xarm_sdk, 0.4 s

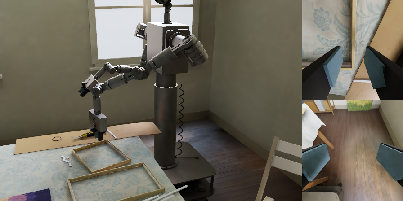R 532 -395 128, 73 1 -68, 0 -100 -1, 82. L 521 222 51, 0 0 -100, 25 -97 0, 36. Base. Camera 778 1834 864, -32 -88 -34, -94 34 0
right.set_servo_cartesian([531.8, -395.3, 127.6, -179.2, -46.9, -0.5])
right.set_gripper_position(850)
left.set_servo_cartesian([521.3, 221.6, 50.9, 179.9, -0.1, 14.4])
left.set_gripper_position(373)
base.move(0.0, 0.0, 0.0)

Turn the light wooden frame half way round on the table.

right.set_servo_cartesian([533.0, -395.4, 124.4, -179.1, -47.2, -0.5])
left.set_servo_cartesian([521.0, 223.6, 24.3, 180.4, 0.3, 14.4])
left.set_gripper_position(357)
